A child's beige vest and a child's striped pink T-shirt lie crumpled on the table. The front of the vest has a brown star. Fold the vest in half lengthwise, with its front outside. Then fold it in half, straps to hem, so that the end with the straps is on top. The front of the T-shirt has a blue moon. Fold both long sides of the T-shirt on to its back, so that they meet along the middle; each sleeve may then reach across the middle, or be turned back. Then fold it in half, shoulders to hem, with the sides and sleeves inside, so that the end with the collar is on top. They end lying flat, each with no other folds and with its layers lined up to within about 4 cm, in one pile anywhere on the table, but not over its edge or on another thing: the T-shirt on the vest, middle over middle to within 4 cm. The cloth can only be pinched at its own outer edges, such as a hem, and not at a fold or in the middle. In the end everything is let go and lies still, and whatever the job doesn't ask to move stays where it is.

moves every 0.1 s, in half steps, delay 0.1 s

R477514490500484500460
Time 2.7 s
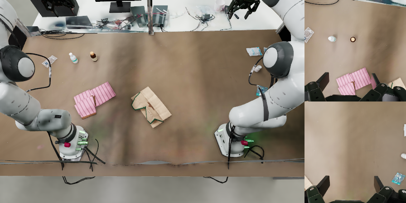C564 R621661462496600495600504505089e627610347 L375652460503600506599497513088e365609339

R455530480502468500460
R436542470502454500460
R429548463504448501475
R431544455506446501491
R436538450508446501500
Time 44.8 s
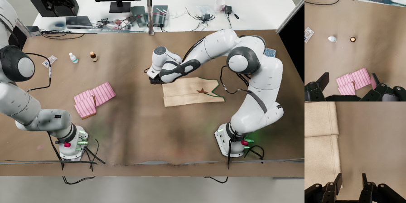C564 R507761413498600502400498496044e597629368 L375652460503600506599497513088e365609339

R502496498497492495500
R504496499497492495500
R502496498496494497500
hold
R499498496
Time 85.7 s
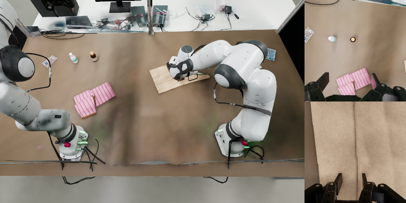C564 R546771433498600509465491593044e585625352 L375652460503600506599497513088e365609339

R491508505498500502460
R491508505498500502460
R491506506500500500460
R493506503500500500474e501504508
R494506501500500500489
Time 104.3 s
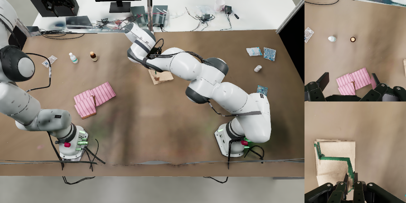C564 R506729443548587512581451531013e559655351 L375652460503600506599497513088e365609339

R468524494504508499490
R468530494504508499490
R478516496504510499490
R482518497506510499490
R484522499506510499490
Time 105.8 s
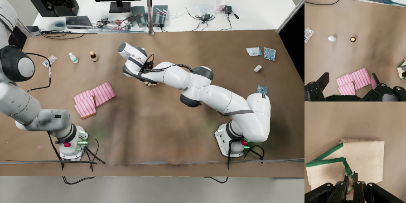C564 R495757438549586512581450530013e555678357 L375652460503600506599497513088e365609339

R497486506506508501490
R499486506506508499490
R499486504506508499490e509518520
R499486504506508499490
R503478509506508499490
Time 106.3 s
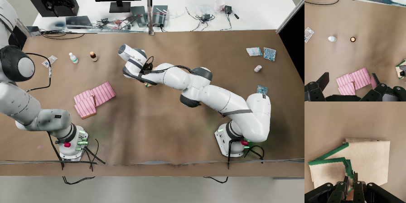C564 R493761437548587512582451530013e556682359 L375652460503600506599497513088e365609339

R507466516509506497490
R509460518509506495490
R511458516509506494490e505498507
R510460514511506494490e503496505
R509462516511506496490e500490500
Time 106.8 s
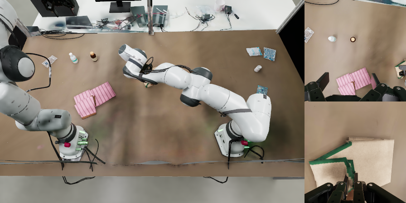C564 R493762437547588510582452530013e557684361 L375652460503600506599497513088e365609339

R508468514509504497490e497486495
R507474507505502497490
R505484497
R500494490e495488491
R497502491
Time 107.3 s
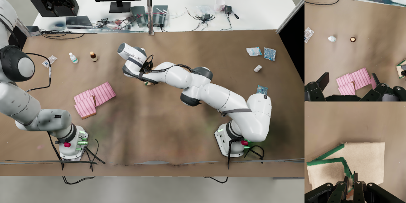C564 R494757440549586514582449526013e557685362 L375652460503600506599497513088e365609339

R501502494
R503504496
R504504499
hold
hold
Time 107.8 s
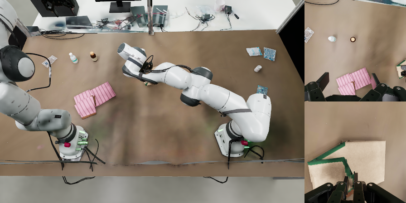C564 R494758439549586513582449526013e557684361 L375652460503600506599497513088e365609339

hold
R498496502
R496496501
R498496502
Re498492498
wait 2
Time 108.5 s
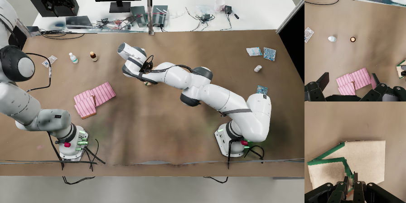C564 R494757439549586513582449526013e557684361 L375652460503600506599497513088e365609339

hold
hold
hold
hold
hold
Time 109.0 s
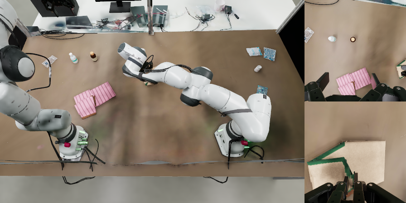C564 R494758439549586512582450527013e557681360 L375652460503600506599497513088e365609339

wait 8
R513454506502498498490
R527410511505494497490
R544368514505492493490
R559344509506490491490
R579346510504492489490
R595362515504494489490
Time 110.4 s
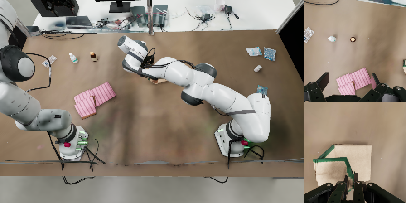C564 R497740442549585517580448529013e556669355 L375652460503600506599497513088e365609339

R614386522505498485490
R625406530505500485490
R618432531507500485490
R608448531507498485490
R600458530509498485490
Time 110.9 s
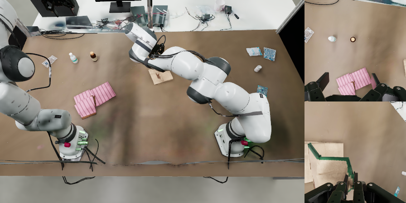C564 R517720448555581519576442529013e561649348 L375652460503600506599497513088e365609339

R571468521508498489490e523456484
R571472523508498489490e525458486
R575472525508498491490
R584472529508498491490
R567474524507500493490
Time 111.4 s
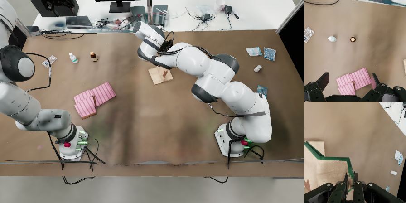C564 R532717452561576521571436528013e565641346 L375652460503600506599497513088e365609339

R573478525505500495490
R576480530507498497490
R587484536507498497490
R570482529507498497490
R570488527504498499490
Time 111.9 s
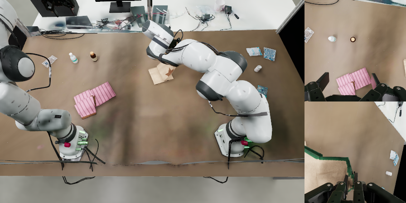C564 R548717457563575521570434527013e569635345 L375652460503600506599497513088e365609339

R572492529504498501490
R581496535
R568492530506498503490
R569498533503500507490e539468509
R571504535503500509490
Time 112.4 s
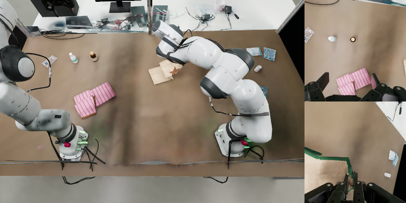C564 R560721460562575521570434528013e574631345 L375652460503600506599497513088e365609339

R580510539502500511490
R563502534503498509490
R561508533500498512490
R559514533500498514490
R567524536499500518490
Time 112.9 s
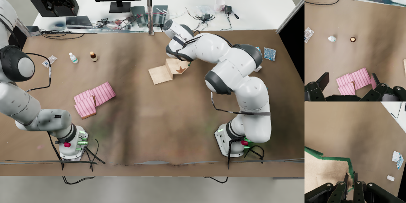C564 R572727464558579520573439529013e578628348 L375652460503600506599497513088e365609339

R555516532499502516490
R552526530498502520490
R546532528496502524490
R550544529495502528490
R540530527496504522490
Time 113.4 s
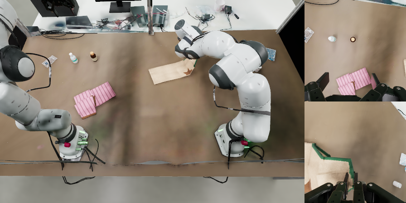C564 R584737468550585517579447532013e583627353 L375652460503600506599497513088e365609339

R539534529496504524490
R537540529495504528490
R539550531494502532490
R537538531495504526490
R537544531495504526490
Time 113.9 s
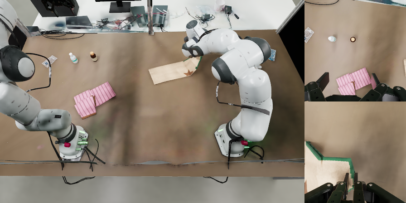C564 R592748470537592512585461535013e588627359 L375652460503600506599497513088e365609339

R533552532495504528490
R529556532495504528490
R540562536495504528490
R550568541495504526490
R549564543496504522490
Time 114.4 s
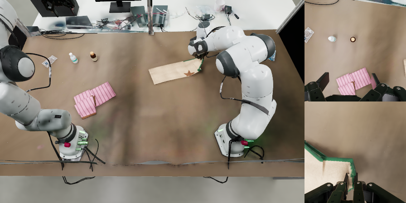C564 R597758470522597506590477536013e594629366 L375652460503600506599497513088e365609339

R563556546497504516490e537536564
R572546551498504512490
R574534554500504510490
R573524556501504508490
R562518554503504505490
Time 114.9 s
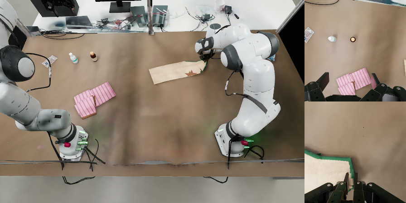C564 R610767473512599502592488537013e601631374 L375652460503600506599497513088e365609339

R548514549503504505490
R529512544504504503490
R517510542
R511510539504504501519
R511510539504504501519
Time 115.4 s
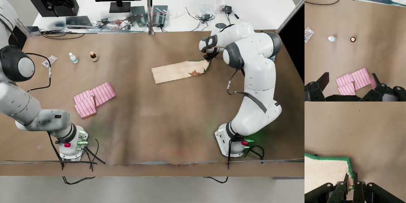C564 R614767474510599502592490537013e604632377 L375652460503600506599497513088e365609339

R514510537504504501519
R516510537502506500508
R514508535
R511504528
R505500517
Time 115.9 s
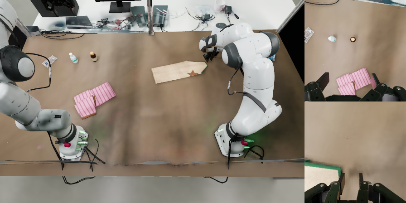C564 R615769477510599503593490535032e604634378 L375652460503600506599497513088e365609339

R499496506
R497492495
R497492491
R498492489
R496450489
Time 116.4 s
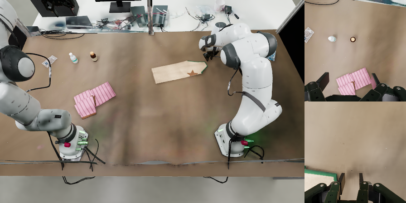C564 R616769480511599503593489535032e604636379 L375652460503600506599497513088e365609339

R494408491
R494418491499500508512
R494442489496502513512
R500476486495502519511
R504500487495502517500
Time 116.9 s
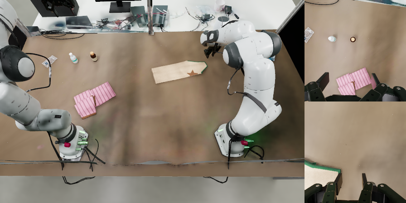C564 R615760480507600502594493535044e605632377 L375652460503600506599497513088e365609339

R504508491496502513500
R499504494499502508500
R494500497
R490498498
R492498499
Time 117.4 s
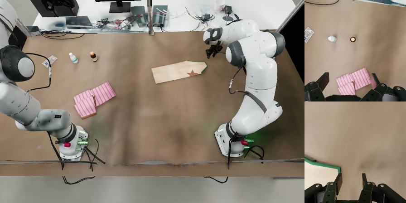C564 R616761479502600499594499534044e608632377 L375652460503600506599497513088e365609339

R494498497
R496496497
R500496498
R500494500
R500494500
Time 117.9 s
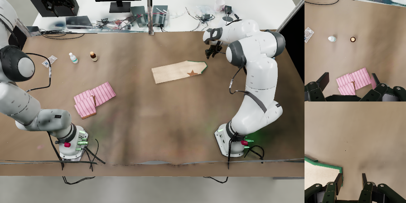C564 R615761479501600499594500534044e608632378 L375652460503600506599497513088e365609339

R500494500
hold
hold
R501502496
R501504496
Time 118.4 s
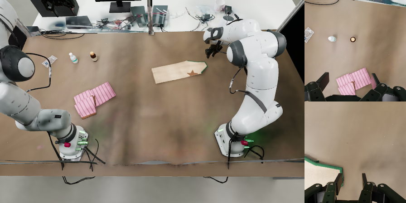C564 R615760479500600500594500533044e609631377 L375652460503600506599497513088e365609339

R501504496
R503502496
hold
hold
hold
hold
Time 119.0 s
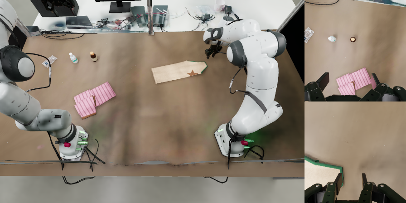C564 R615761479500600500594500533044e608631377 L375652460503600506599497513088e365609339

R487506481501502492500
R474512465502506486500
R462518449506508479500
R461518444506510477500
R472512454505508481500
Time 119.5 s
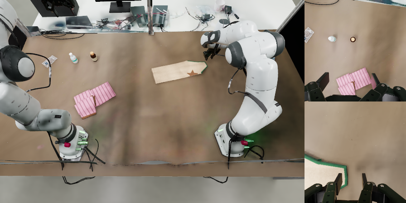C564 R610763474506600502595493531044e605630375 L375652460503600506599497513088e365609339

R489502472502506486500
R506494489501504492500
R516504499501504494500
R518514503501504494500
R516522503501502494500
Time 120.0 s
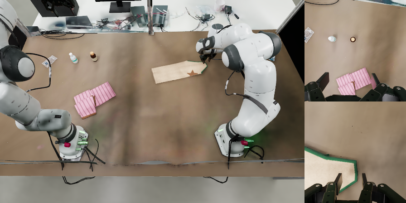C564 R607765470510599503595490530044e601629372 L375652460503600506599497513088e365609339

R511522504
R509526508
R506528511
R506532513
R508536514
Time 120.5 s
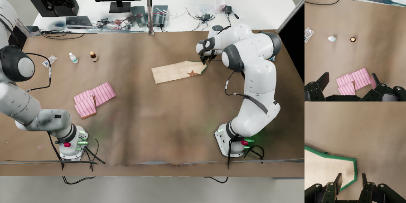C564 R608767468510599503595489530044e601629372 L375652460503600506599497513088e365609339

R509538516
R509534516
R507526516
R507522518
R505518517501504496460
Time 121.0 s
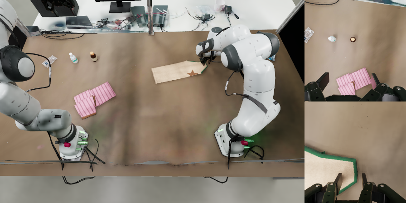C564 R608770468511599503595489530044e601631373 L375652460503600506599497513088e365609339

R505516517500504498460
R505516517500504498460
R503516517500502498477
R501514516500502498491
R500510512500502498491
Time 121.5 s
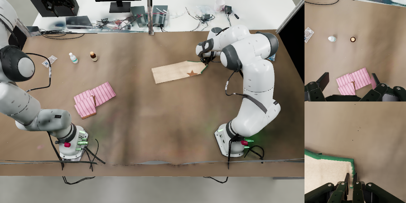C564 R609771470512599503595488529010e600632374 L375652460503600506599497513088e365609339

R499506506500502498491
hold
hold
R499500494
R499500494
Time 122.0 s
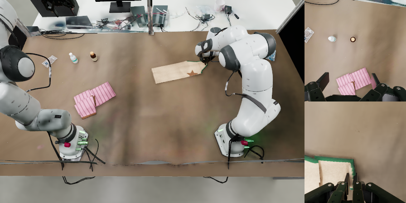C564 R609772471512599503595487528010e600633375 L375652460503600506599497513088e365609339

R501500494
R499500494
R499500494
R501500494
R501500494
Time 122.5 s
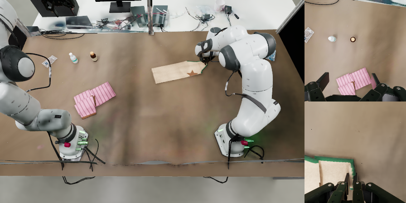C564 R609772471512599503595487528010e600633375 L375652460503600506599497513088e365609339

R501500494
R503500494
R503500494
R503500496
R503500496
R503500496
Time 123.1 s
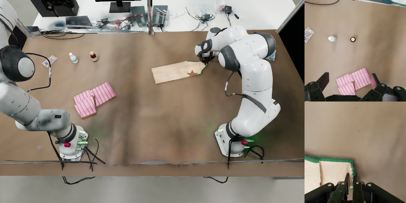C564 R609772471513599503595487528010e599633375 L375652460503600506599497513088e365609339

hold
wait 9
R498500498500500502518
R498500498500498502519
R498500498500498502518
R494500497500498502507
